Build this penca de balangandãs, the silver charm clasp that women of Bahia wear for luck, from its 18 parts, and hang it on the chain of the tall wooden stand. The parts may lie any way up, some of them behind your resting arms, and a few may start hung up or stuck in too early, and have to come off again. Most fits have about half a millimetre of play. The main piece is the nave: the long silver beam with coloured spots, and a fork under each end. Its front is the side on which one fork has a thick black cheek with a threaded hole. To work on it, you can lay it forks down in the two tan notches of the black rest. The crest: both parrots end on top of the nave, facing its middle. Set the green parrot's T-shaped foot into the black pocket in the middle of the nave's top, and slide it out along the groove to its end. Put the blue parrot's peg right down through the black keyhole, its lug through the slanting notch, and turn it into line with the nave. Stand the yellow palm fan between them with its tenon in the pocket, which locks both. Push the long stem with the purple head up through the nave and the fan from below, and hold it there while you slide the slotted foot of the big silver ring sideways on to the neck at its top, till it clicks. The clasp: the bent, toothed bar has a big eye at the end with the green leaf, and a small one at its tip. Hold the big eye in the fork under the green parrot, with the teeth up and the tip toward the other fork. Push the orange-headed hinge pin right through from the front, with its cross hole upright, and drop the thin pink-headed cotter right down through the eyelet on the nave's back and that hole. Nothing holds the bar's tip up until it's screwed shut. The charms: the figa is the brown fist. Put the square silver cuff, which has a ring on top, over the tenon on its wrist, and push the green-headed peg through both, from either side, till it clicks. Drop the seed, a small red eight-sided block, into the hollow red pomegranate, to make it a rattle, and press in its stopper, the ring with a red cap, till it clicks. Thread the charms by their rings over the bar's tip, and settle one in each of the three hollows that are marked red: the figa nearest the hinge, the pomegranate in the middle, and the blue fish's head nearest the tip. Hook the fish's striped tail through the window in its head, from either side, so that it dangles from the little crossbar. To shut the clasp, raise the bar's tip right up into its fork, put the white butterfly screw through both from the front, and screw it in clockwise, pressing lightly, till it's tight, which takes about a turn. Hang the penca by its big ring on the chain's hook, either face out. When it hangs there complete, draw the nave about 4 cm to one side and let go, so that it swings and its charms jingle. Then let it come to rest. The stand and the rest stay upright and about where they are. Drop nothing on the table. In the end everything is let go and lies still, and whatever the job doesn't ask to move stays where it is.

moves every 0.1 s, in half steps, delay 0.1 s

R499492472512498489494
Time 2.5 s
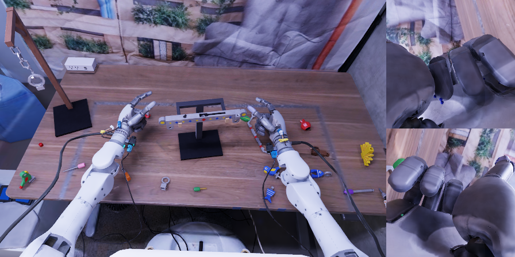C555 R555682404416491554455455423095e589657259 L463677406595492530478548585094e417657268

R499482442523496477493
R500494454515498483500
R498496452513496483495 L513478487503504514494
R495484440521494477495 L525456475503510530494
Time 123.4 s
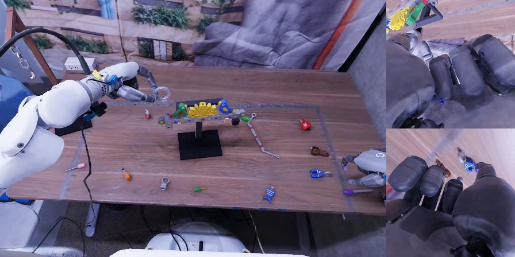C555 R630691338497600506510506401033e624620229 L475626367548588502484507598006e383620267

R540544488494498502500
R549550484492500502500
R534536490494500502500
R524532497
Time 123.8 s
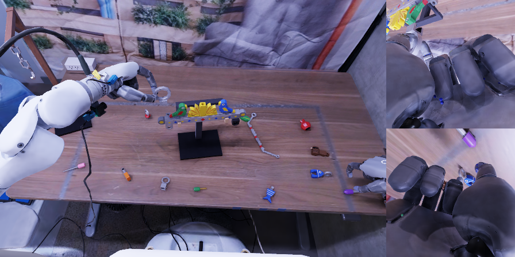C555 R637699335495600502511503401033e624619236 L475626367548588502484507598006e383620267

R516530499498500502500
R512530497
R508524500
R506520498
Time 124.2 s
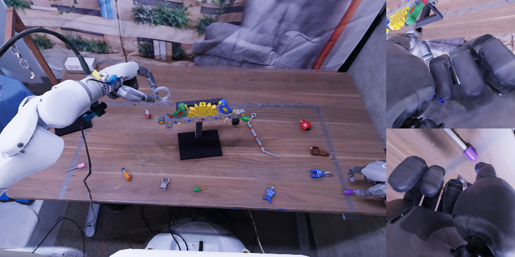C555 R640704334494600501511501401033e624620242 L475626367548588502484507598006e383620267

R506516498498500500500
R504516498
R504514500
R504514500498500502500
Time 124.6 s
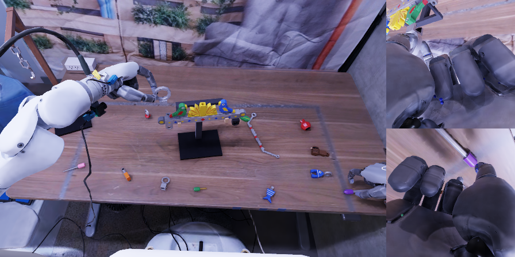C555 R642708334494600500511501401033e624621245 L475626367548588502484507598006e383620267

R504512500
R502506504
hold
hold
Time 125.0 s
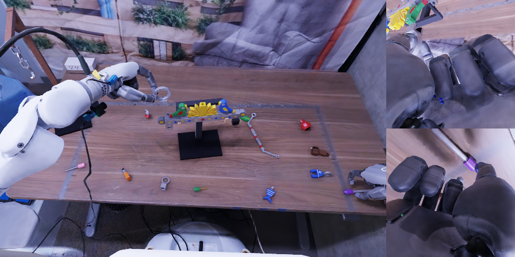C555 R643710334493600499511500401033e623622248 L475626367548588502484507598006e383620267

hold
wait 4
R496516500
R494528500
R494532500502500500500
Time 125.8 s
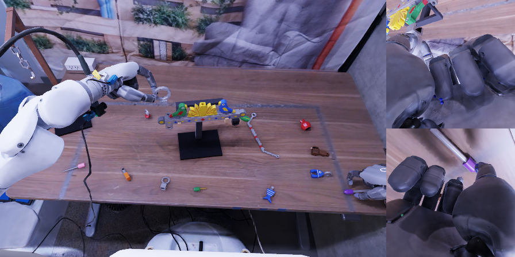C555 R642712334493600499511500401033e623623248 L475626367548588502484507598006e383620267

R496522502
R498518502
R500516502
R500514502
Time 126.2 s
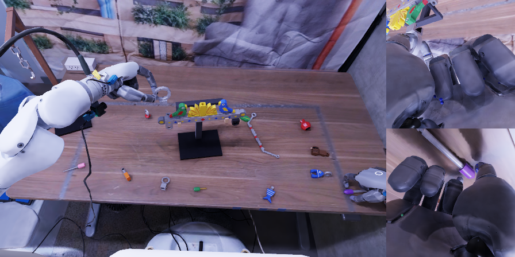C555 R641716333493600500511501401033e622625249 L475626367548588502484507598005e383620267

R500514502
R498510502500500500490e502492504
R496504502500500500490e504490498
R494506494498500500489
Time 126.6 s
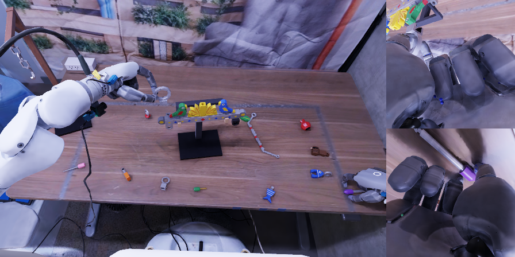C555 R641718334493600501511502401028e622625251 L475626367548588502484507598005e383620267

R494504496498500500495
R498504498500500500494
R498502500
R498502498500500500485
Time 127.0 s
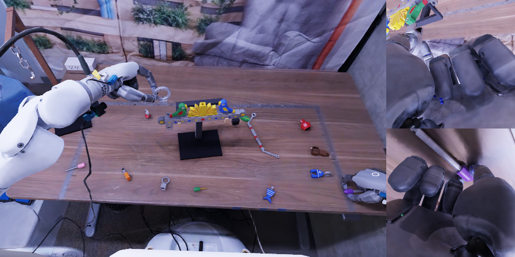C555 R640719334493600500511501401016e622624250 L475626367548588502484507598005e383620267

R500502498500500498487
R500502498500500498488
R500502498498500500488
R500502498498500500488
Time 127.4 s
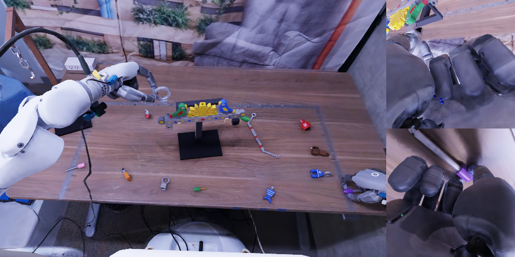C555 R640719334493600501511501401015e622624249 L475626367548588502484507598005e383620267

hold
hold
hold
hold
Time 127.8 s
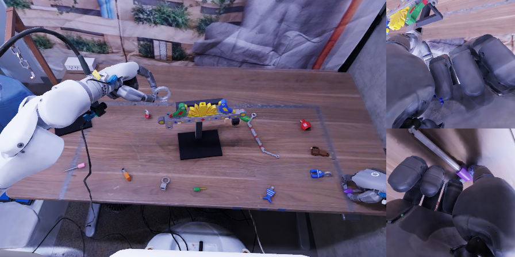C555 R640719334493600500511501401015e622624249 L475626367548588502484507598005e383620267

R500486498
R500470498
R496442502504498498490
R494424504506496498490
R494446500
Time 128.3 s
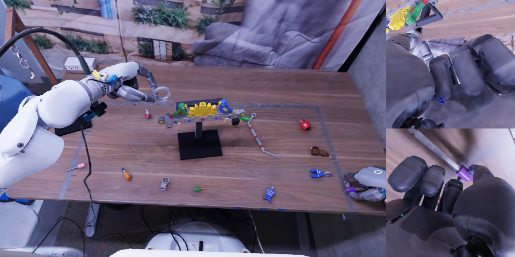C555 R639712334493600501511501401015e624621244 L475626367548588502484507598005e383620267

R470474499512490491490
R440484503519484487490
R444488495514484491490
R446492494516486491490e489520444
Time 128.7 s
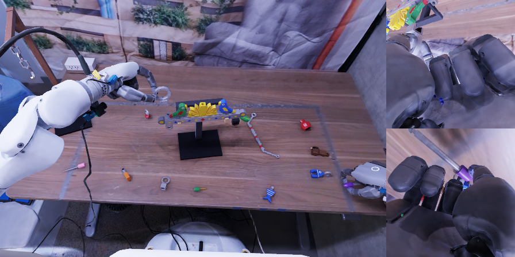C555 R633706334499600508518508402015e625618234 L475626367548588502484507598005e383620267

R438490505521484487490e483528439
R440484507518486491490
R440482509520484491490
R434484511523482487490
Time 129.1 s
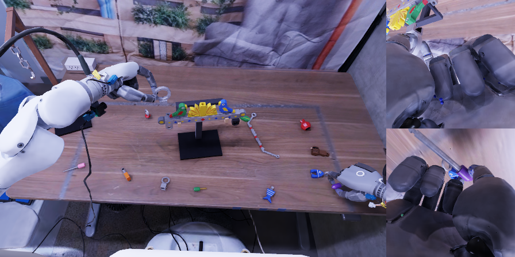C555 R623706334507598519529517406015e622621224 L475626367548588502484507598005e383620267

R440490505518486491490
R440488509518484491490
R435486513521482487490
R438488509518486491490
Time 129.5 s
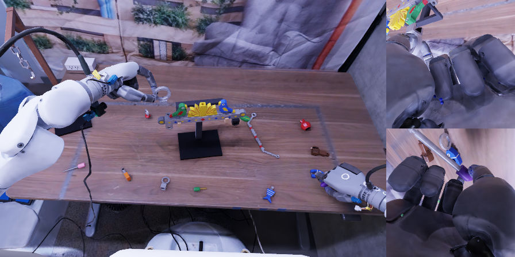C555 R612705336513593533541525412015e620624218 L475626367548588502484507598005e383620267

R436492507516484491490
R433492513519482487490
R436492511518484491490
R436492509518484493490
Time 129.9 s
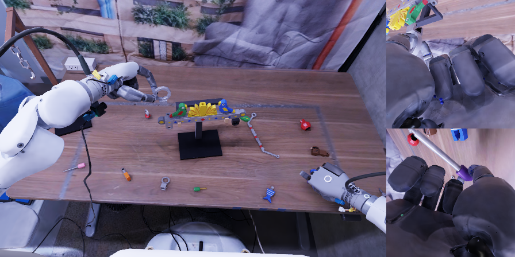C555 R600703338516587546553532421015e618626214 L475626367548588502484507598005e383620267

R431492513520482489490
R436494511516484491490
R437494513516484491490
R433490521519482487490
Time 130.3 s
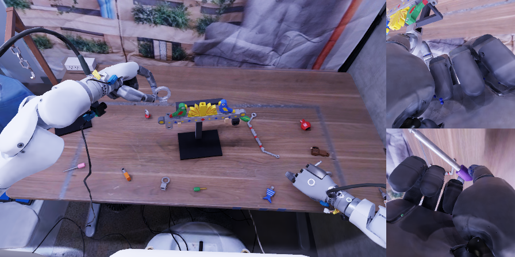C555 R590703340518580558563535431015e616628212 L475626367548588502484507598005e383620267

R437490517518484491490
R435490517518484491490
R431492521520482489490
R437490517516484493490
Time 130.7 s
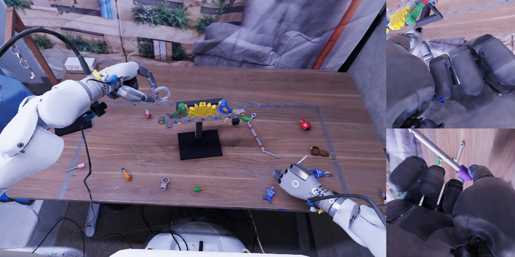C555 R578702343518570569574537443015e615630214 L475626367548588502484507598005e383620267

R437490519516484491490e503508522
R431490525521482487490e501512528
R437492519518484491490
R437494519516484491490
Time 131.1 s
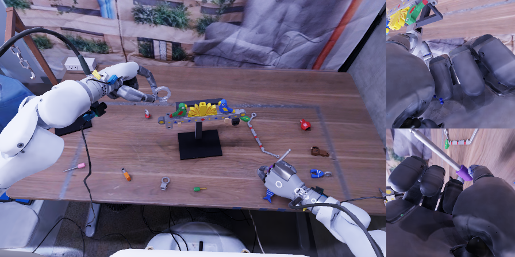C555 R567701347515559579582537456015e615633217 L475626367548588502484507598005e383620267

R433490525519482487490
R441490523516484491490
R439492525516484491490
R435492529519482487490
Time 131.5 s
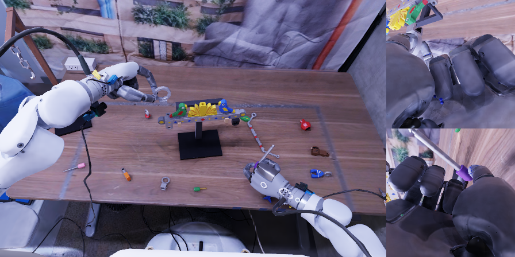C555 R555700351511549587589534470015e613637222 L475626367548588502484507598005e383620267

R441492525518484491490
R441492527518484491490
R437494533519484487490
R443492529516486489490e492518542
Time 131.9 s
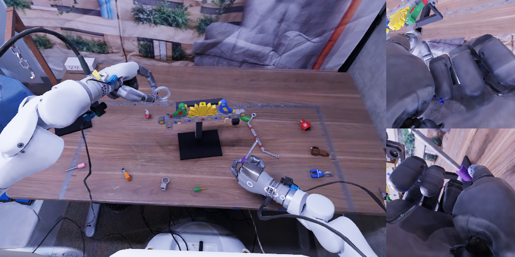C555 R544699356504536593595529484015e610642228 L475626367548588502484507598005e383620268

R445490529516486491490e492514544 L528504507
R445494530517484487490 L557508513
R441494533518484489490 L575506513
R442492535518484489490 L579502512
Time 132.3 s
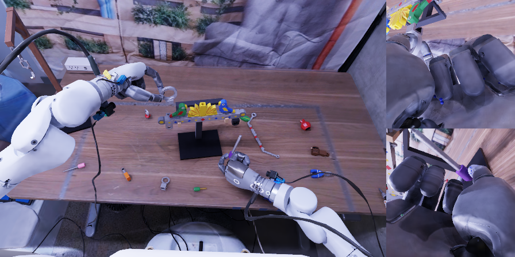C555 R533698361497525597598522497015e608646236 L481628369548588502483507598005e385620274

R442492537518484489490 L581502512
R442492537516484489490 L581502510
R442492537518484489490 L581502510
R448490536518486489490 L575502511502504498497
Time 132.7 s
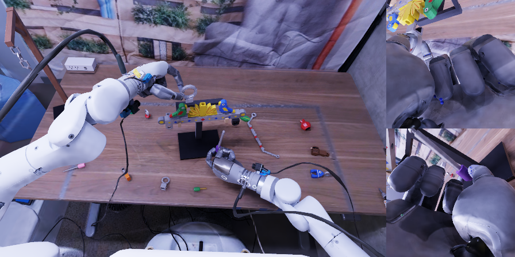C555 R521697367488514598599513510015e603650244 L495629372548588502483507598005e392621288

R453494532514488489490e488500555 L564504509
R463494526510490492490e496494550 L550506508
R473488519508490494490 L534508506
R481484515506494496490 L520510505
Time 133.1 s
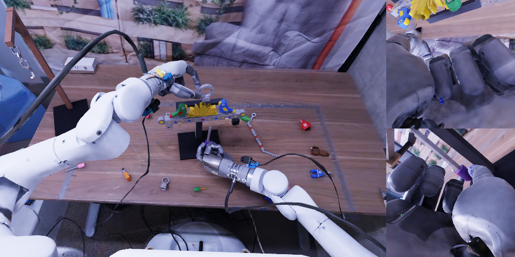C555 R513696372481506598598506519015e600651253 L506630374548587502484506599005e399622297

R485482515506496496490 L510512504
R486486511506496496490e509486526 L506512504
R488486509504496498490e511484528 L506510504
R490488508504496498490 L506510502
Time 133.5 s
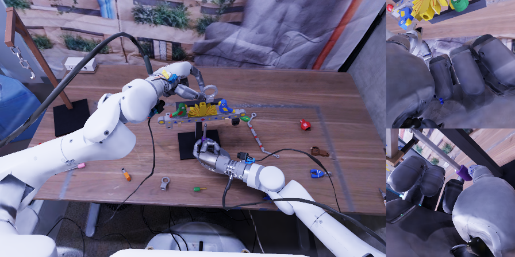C555 R510694374479503598598503521015e600650257 L508632375548587502484506599005e401623298

R490488508504496498490 L506510502
R490488508504496496490 L506510504
R494492506e509486520 L504508502
R496494504e509488516 L502504500
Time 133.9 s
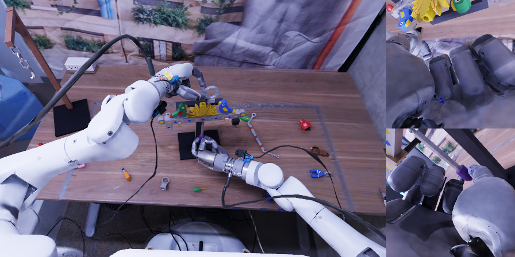C555 R508692375477501597597501523015e601649259 L510633375548587502484506599005e402624299

R498496502
hold
hold
R502498504
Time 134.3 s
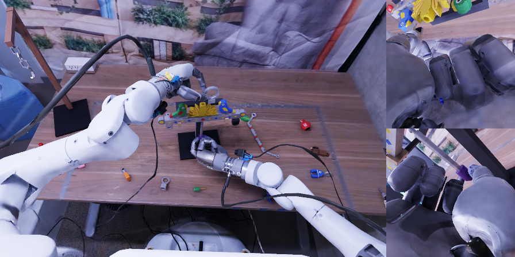C555 R507691375476501597597500524015e602648261 L510634375548587502484506599005e402624299

hold
hold
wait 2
R502498498498498500490
R502492496496496498490
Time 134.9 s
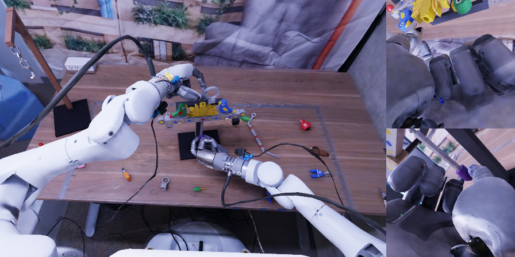C555 R507691375476501597597500524015e602648261 L510634375548587502484506599005e402624299

R502484498
R500476502
R498482502
R498488502e510486510
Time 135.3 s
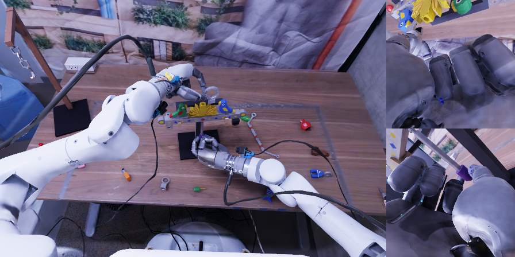C555 R508689375474503597597500526015e603646261 L510634375548587502484506599005e402624299

R500490502e511486512
R498492500
R496492498
R496492498
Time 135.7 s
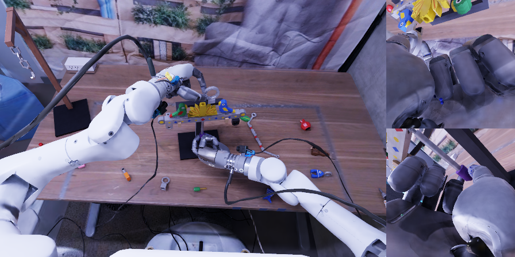C555 R508688375474503597597500526014e605644263 L510634375548587502484506599005e402624299

R498488500
R498484500
R498486502
R498488502
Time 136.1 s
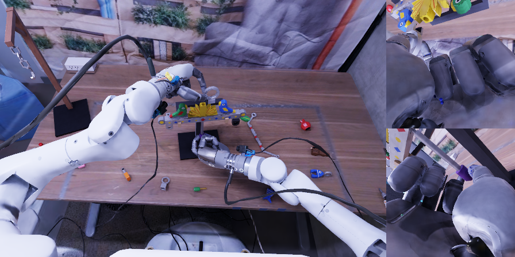C555 R508688375474504597597499526014e605644263 L510634375548587502484506599005e402624299

R498488502
R498492502
R498494502
R498494502
R498496500
